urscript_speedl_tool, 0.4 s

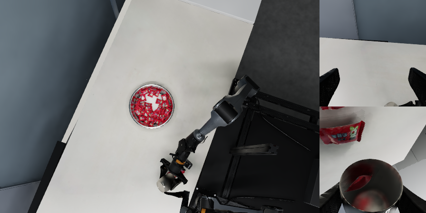R 45 1388 -121, -40 50 -77, 66 -43 -61, 69. L 25 1124 -192, -90 37 21, 23 1 97, 100. Camera 1463, 0 98 17, 100 0 0

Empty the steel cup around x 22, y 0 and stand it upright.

speedl(in_tool([0.005, 0.044, 0.006, -0.35, 0.05, -0.52]), a=5) # right
rq_move(105) # right
speedl(in_tool([0.000, 0.000, 0.000, 0.00, 0.00, 0.00]), a=5) # left
rq_move(0) # left
